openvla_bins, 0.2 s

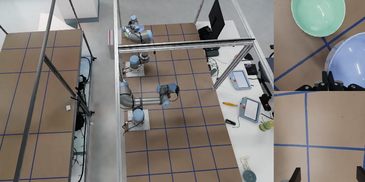R 344 20 2006, -2 20 98, 7 98 -20, 88. L -1 -853 2506, 13 23 97, 44 -89 15, 4. Camera 2051, -1 -45 -89

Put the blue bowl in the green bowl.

128 128 128 128 128 128 255 105 124 131 127 123 118 1
